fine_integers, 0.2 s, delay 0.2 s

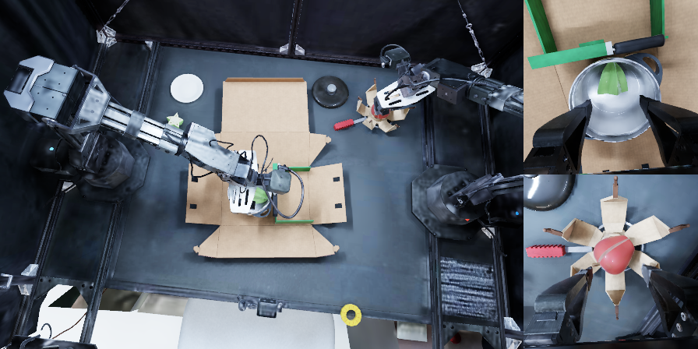R 240 -286 68, 15 6 -99, 43 -90 1, 61. L -43 73 62, 0 -18 -98, -100 1 0, 62. Camera -243 30 897, 29 2 -96, 10 -99 1
24023,-28597,6793,-30294,-6871,-2464,6131,-4282,7337,6196,21156,-21343,1916,6228

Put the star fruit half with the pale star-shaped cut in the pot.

19283,-27614,12551,-30351,-6350,-2510,6206,-1122,10967,11955,21047,-21281,1975,6440
